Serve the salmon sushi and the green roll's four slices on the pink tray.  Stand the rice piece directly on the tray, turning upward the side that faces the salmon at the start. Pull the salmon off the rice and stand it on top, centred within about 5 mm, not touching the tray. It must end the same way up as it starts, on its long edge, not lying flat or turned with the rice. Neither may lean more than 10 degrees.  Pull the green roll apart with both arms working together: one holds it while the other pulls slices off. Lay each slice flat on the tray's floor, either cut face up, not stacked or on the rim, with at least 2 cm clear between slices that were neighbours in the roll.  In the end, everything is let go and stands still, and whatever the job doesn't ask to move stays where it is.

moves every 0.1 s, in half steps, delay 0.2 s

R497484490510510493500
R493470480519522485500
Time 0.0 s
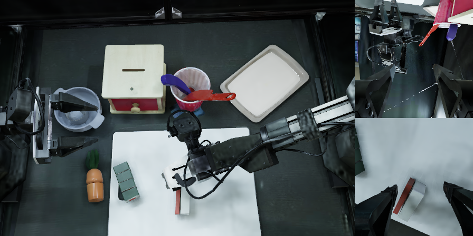C570 R503707287473596505589523540061 L459665306598518510488509599061

R483454455527524486500
R478450439529522490500
R481458447522514493500
R483462443524516495500
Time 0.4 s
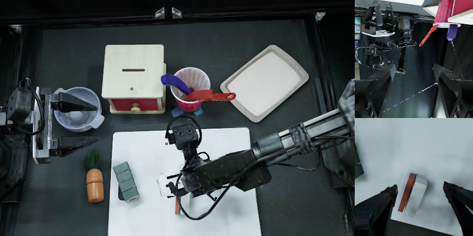C570 R503704283483597519595511529061 L459665306598518510488509599061

R481462441528522496500
R485468453522516497500
R493476452524516499500
R492480457528522500500
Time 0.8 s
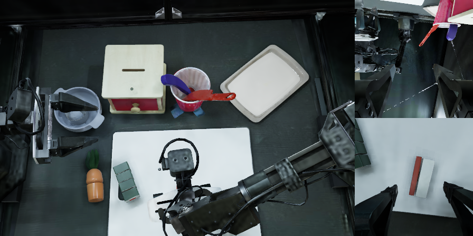C570 R501700273491593535598502519061 L459665306598518510488509599061

R492480469522518501500
R499488478524518503500
R501496488528524504500
R500502498522516503500
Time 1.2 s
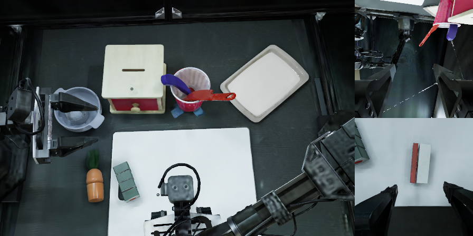C570 R501699267498587549600498507061 L459665306598518510488509599061

R498502506510506505500
R491498510502502506500
R495502514
R495500516
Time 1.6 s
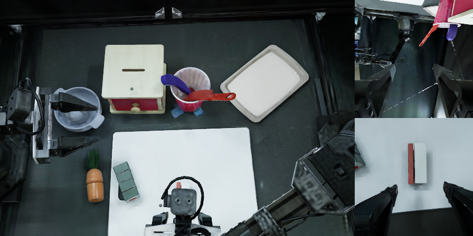C570 R502702266502581558600498499061 L459665306598518510488509599061

R495500518
R495498518
R495496516
R495490512
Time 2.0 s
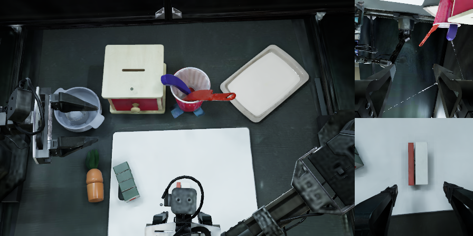C570 R502704267502581558600498500061 L459665306598518510488509599061

R495488510
R493486510
R496486508
R496486508
R498488504
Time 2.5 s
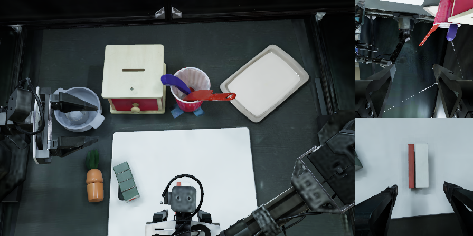C570 R502705268502581558600498500061 L459665306598518510488509599061

R498490502
R498490500
R500494500
hold
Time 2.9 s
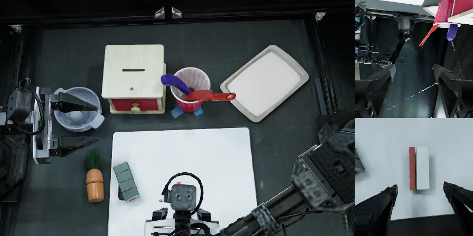C570 R502704268501581559600499499061 L459665306598518510488509599061

hold
hold
hold
R499524512500500500495
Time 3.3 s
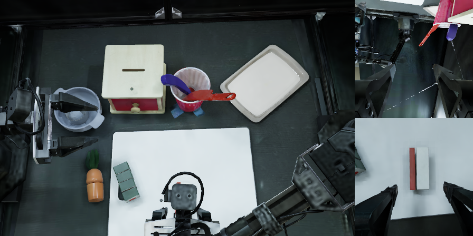C570 R502703268501581558600499499061 L459665306598518510488509599061

R498546526500502500495
R498552534500502500492
R500552534502502498494
R503542524
R503534514
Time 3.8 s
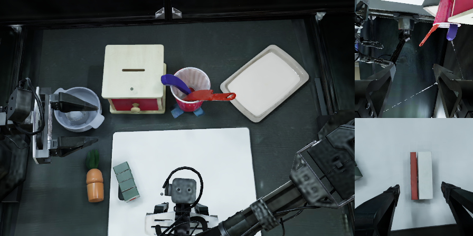C570 R501708273501581558600500498054 L459665306598518510488509599061

R506528506
R506522504
R504520504
R504518502
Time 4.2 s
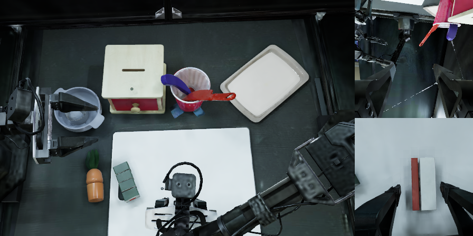C570 R501711275501581558600501497052 L459665306598518510488509599061

R504520502502498496470
R504516502500500496470
R502508502500500498482
R502506500500500498491
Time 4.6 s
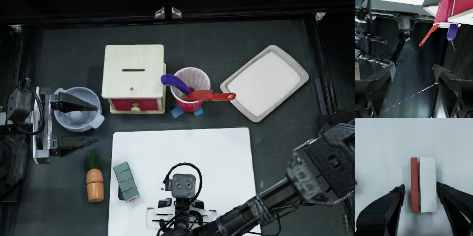C570 R501713275501581559600500498036 L459665306598518510488509599061

R500504500500500500491
R502504500500500498491
R502484500
R500464500
R500436500
R494410496
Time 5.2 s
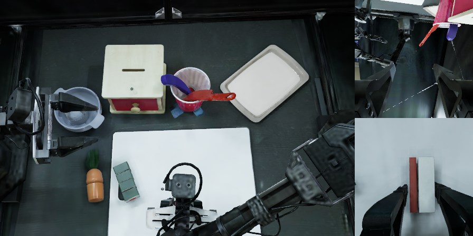C570 R502713275502581559600499498032 L459665306598518510488509599061

R490406495498500508490
R490412497494488508490
R492420502490476505490
R496428508488464505490
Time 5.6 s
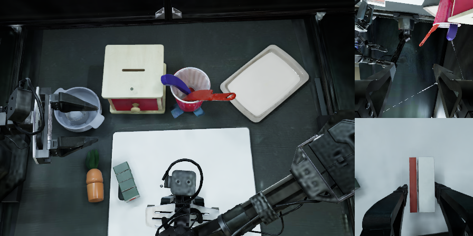C570 R503704276504580560600496498032 L459665306598518510488509599061

R501442514488460503490
R503452516490458503490 L512506495
R505458516490456503490 L525512487498502500500
R509460517492454504490 L541516478498504498500
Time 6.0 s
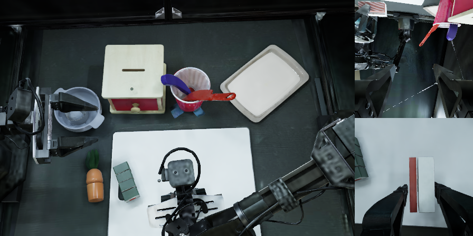C570 R503696277493584554598495519032 L459665306598518510488509599061

R511462517492454504490 L552514473
R513466515492454506490 L562514468502502494500
R515470517494454506490 L566516464502500492500
R517470517494454508490 L568518462502496492500
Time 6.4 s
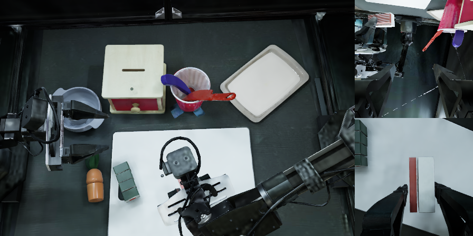C570 R505693280481587546589495546032 L465670303598518509489510599061

R519472515496454508490 L571518458504494492500
R512476509498468506490 L550508471502494492500
R514480507498470506490 L548510469502494492500
R518482507498464506490 L554512465505490490500
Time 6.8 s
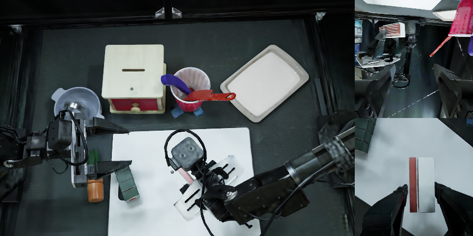C570 R509691283469588537573497568032 L476675296598516510488508599061

R514480505498472508490 L546508467506492492500
R514482505498470508490 L548510463506492492500
R520484509498464508490 L554514463507488490500
R516486507500472508490 L544508468505490490500
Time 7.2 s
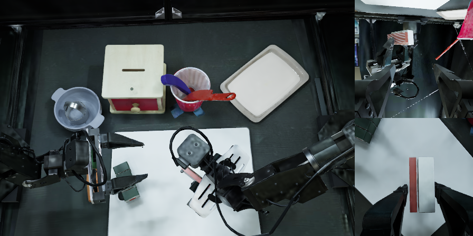C570 R512689285462588530560499580032 L484679290598513515484505599061

R520486505500470508490 L544510464505490490500
R522488503502464508490 L552514467507488490500
R516486503500472508490 L542504474505492490500
R516488501500474508490 L541500480503492490500
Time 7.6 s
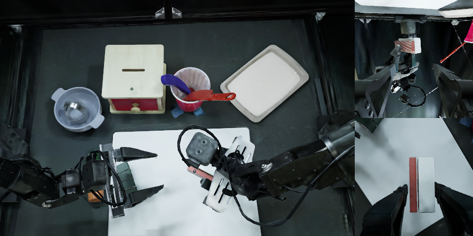C570 R516688286455586522543500590032 L492684285597509522477501597061

R518490501500474508490 L543498484502492492500
R518492501502474508490 L543496486502494492500
R510492499500484506490 L527494488500496494500
R508494498500488506490 L524488497500498494500
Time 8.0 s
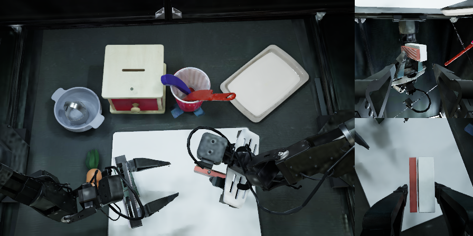C570 R520688287449585515528500596032 L499687282596505527473499596061

R506492496500488506490 L524484499
R506494498500488506490 L526482505
R504494498500490506490 L524482507
R502496498500492504490 L523482509
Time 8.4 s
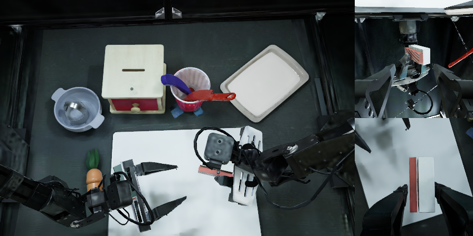C570 R522687288446584511520500598032 L502688281596504528472499596061

R502492498500492504490 L524484507
R504494498500492504490 L522484507
R502494496500492504490 L520482507
R500494496498494504490 L514482505
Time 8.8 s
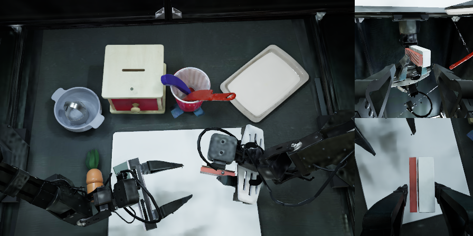C570 R523687288445583509516499599032 L505688282596504528472499596061

R498494496 L510482505
R498494496 L506482504
R498496496 L506482504
R498496496 L506482502
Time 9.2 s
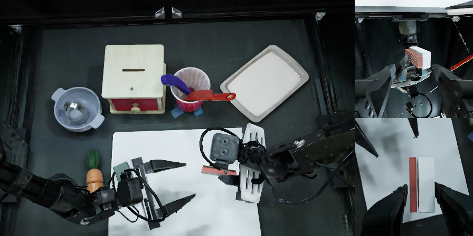C570 R523687288444582508514500599032 L507688282596504528472499596061

R498498496 L506482502
R498498498 L504484504
L502486502
L502486500
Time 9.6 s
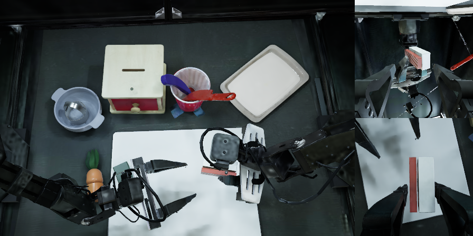C570 R523687288443582507513500599032 L507688282596503528472498596061

L502488500
L500492498
hold
hold
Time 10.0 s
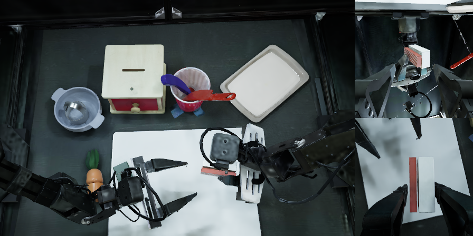C570 R523687288443582507513501599032 L507686282596503528472499596061

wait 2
L500500500545500513500
L500500500591500527500
L500502498616500535500
L500504496620500537500
L500508494620500537500
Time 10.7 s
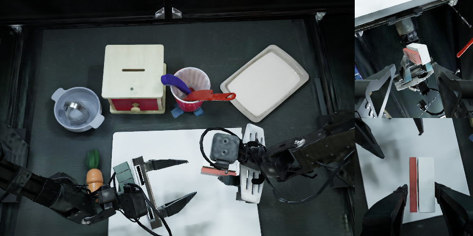C570 R523687288443582507513501599032 L507685283596502529474461589061

L500514492620502539500
L510516495584502529494
L524516497551502517494
L540514502533502512500
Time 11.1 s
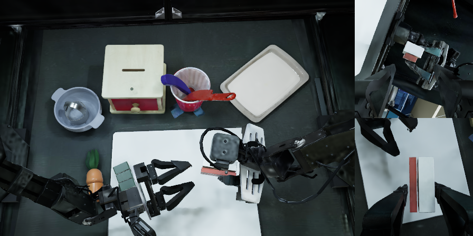C570 R523687288443582507513501599032 L508684284596501529490407536060

L549516515531500512500
L545516517531500512500
L539516512531500512500
L524514505518500507500
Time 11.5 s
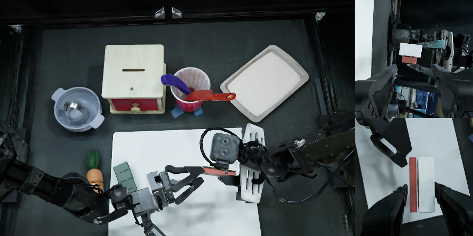C570 R523687288443582507513501599032 L514684284596501528497401510056

L510516499506500504500
L502516496
L502514498
L502516498
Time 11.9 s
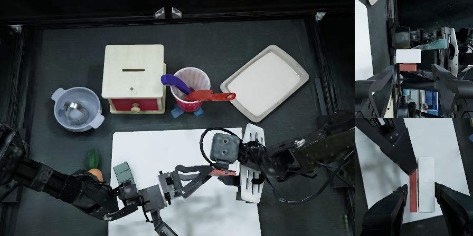C570 R523687288443582507513500599032 L518684286596500529500400499056

L500516496498500504487
L500512498498500502487
L500506498500500500493
hold
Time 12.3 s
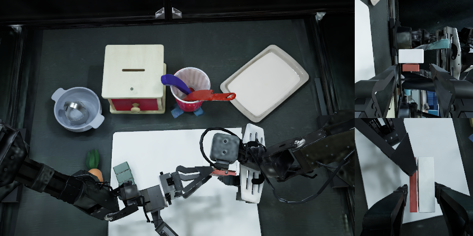C570 R523687288443582507513500599032 L518686286596501529502400499047

hold
hold
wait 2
L500500500498500500469
L500500500500500500469
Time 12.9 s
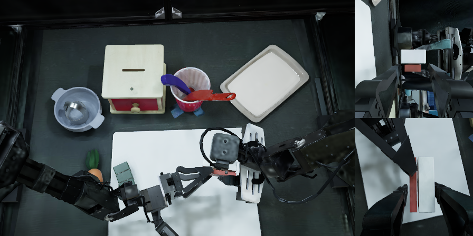C570 R523687288443582507513500599032 L518686286596501529502400499044

L500500498500502502482
L500500500500500500490
L500498500500500500490
L500500500500500500490
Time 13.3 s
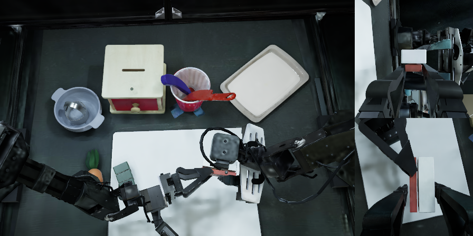C570 R523687288443582507513501599032 L518686286596502529502400500023

R500500498502500500519
R500500498500500500519
R500500500500500500514
hold
hold
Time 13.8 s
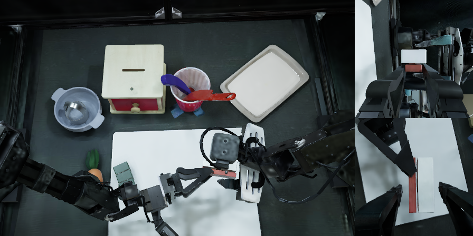C570 R523687288443582507513500599049 L518686286596502529502400500023

hold
hold
R506496496500488500511 L500500500457500487490
R512488497500476500511 L500498500413500475490
R514486495500470500507 L500498500390500468490
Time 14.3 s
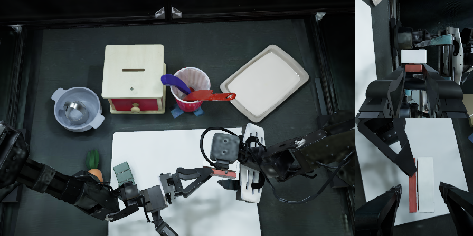C570 R523687288443582507511500599052 L518687286596502529501400504023

R512486501498470502500 L500494498386500465490
R510494503496470500500 L500490500384500465490
R508496500496470502500 L500486502384500465490
R504500500496472502500 L500486502384500465490
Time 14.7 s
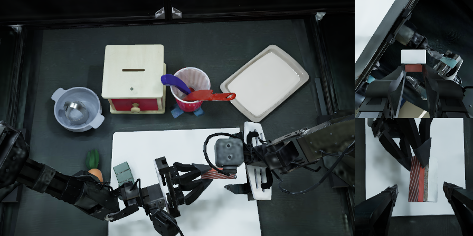C570 R525685287443582496491498600060 L518688285596503528483426565023

R500506500496472502500 L498488504386500465490
R498530498494490502500 L496514508426502492490
R498556498494508500500 L497540510469508516490
R498576494498514500500 L497556510490512527490
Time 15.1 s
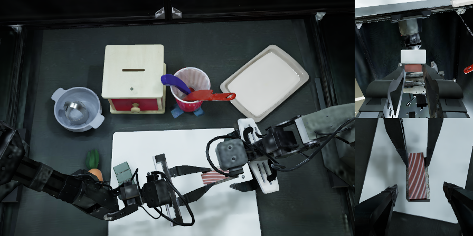C570 R526686287445582485472498596060 L519688284596504526474492596023

R499582490500512500500 L495564510494512530490
R499570488500506500500 L495552510497510524490
R498562492502504500500 L496550508497510522490
R498556494502504500500 L496546508497508520490
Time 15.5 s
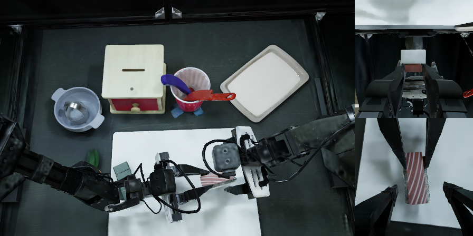C570 R525698287444582488481501598060 L519697284596520519481499598023

R498550492504500500500 L495546510499508520490
R498542494504498500500 L495542510499506518490
R500532496504496500500 L495534510499504514490
R500524496506496500494 L497524510499502512490
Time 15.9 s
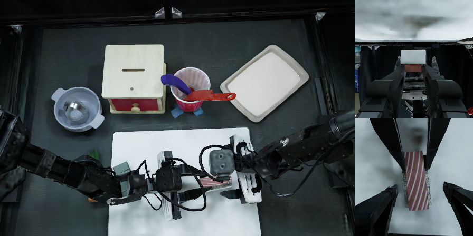C570 R524708286443582491488502599060 L518704284594530512487500599023

R500522494506498500494 L500518506499504512490
R500520496 L500514508499504512490
R500518498504500500500 L504508508499504510490
R498516500 L503504510500502508490
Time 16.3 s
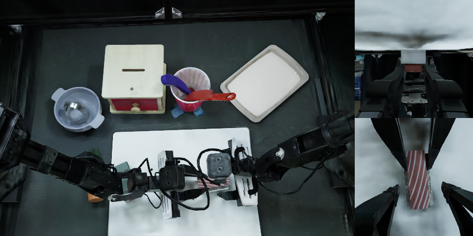C570 R523712285443582492490502599056 L517708284592538509490499600023

R498516498504502500500 L504500506498504508490
R498514500 L504500508498502508490
R496506498 L502500508
L500500508
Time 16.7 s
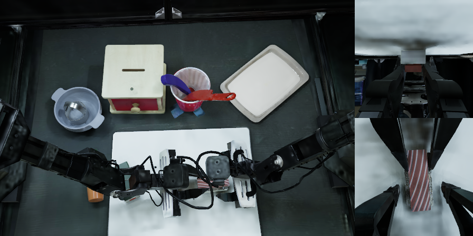C570 R523715285444582494491501600055 L518710284590543506493500600023

R496496498 L502498508
R498498498 L502498508
L500500508
L502498508
